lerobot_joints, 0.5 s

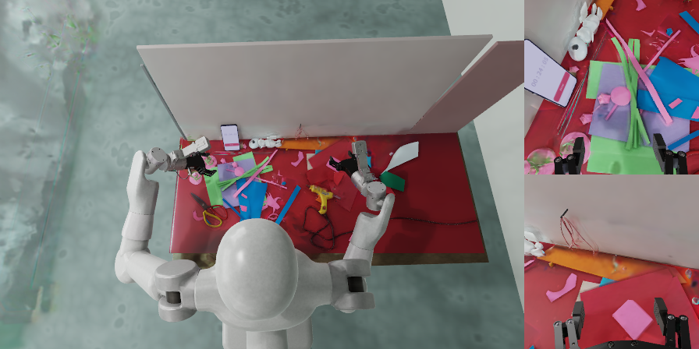R joints -6 12 24 -118 -14 55 52, 458 -316 198, 78 23 -58, 27 -96 -2, 71. L joints -25 43 16 -95 3 39 -79, 450 203 199, 24 -59 -77, -93 -38 1, 71. Camera 35 -7 1337, 30 0 -95, -3 -100 -1
{"right_j1.pos": -5.9, "right_j2.pos": 12.2, "right_j3.pos": 23.5, "right_j4.pos": -117.7, "right_j5.pos": -14.1, "right_j6.pos": 54.7, "right_j7.pos": 51.8, "right_grip.pos": 100, "left_j1.pos": -25.3, "left_j2.pos": 43.3, "left_j3.pos": 16.3, "left_j4.pos": -95.1, "left_j5.pos": 3.4, "left_j6.pos": 39.3, "left_j7.pos": -79.4, "left_grip.pos": 100}

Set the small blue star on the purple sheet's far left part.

{"right_j1.pos": -5.9, "right_j2.pos": 12.2, "right_j3.pos": 23.5, "right_j4.pos": -117.7, "right_j5.pos": -14.1, "right_j6.pos": 54.7, "right_j7.pos": 51.8, "right_grip.pos": 100, "left_j1.pos": -51.3, "left_j2.pos": 46.0, "left_j3.pos": 49.9, "left_j4.pos": -85.8, "left_j5.pos": -6.9, "left_j6.pos": 28.3, "left_j7.pos": -79.6, "left_grip.pos": 54}
